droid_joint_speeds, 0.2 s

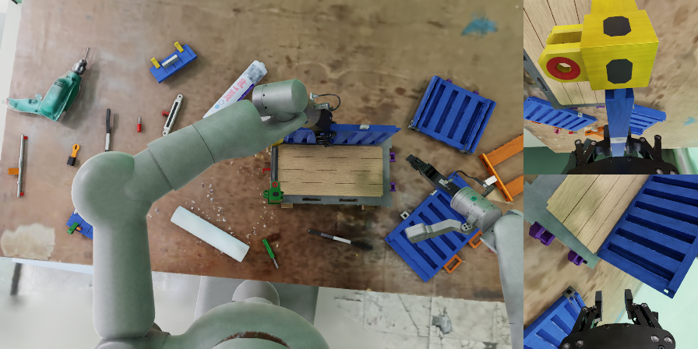R joints 64 87 -76 -100 -28 -38 15, 465 -308 157, 55 56 -63, 22 63 75, 28. L joints -106 7 110 -62 106 -41 46, 508 -91 196, 6 -49 -87, 99 14 -1, 16. Camera 265 32 1150, 12 2 -99, 16 -99 0

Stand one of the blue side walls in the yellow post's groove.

[0.01, 0.22, 0.00, -0.25, 0.61, 0.44, 0.64, 0.62, 0.00, 0.02, -0.01, -0.06, -0.02, -0.02, -0.04, 0.55]
